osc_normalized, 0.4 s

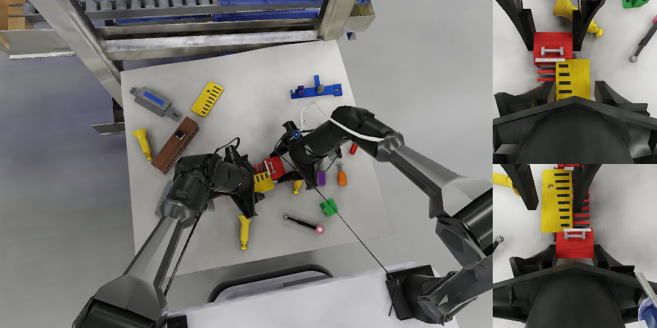R 340 -38 22, -6 54 -84, 99 11 -1, 50. L 306 31 41, 1 -46 -89, -99 -10 4, 49. Camera 161 84 750, 27 -6 -96, -19 -98 1

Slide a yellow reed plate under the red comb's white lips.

[0.001, -0.001, 0.000, -0.001, 0.005, -0.010, 0.82, 0.060, 0.000, 0.009, -0.002, -0.003, -0.007, -0.15]
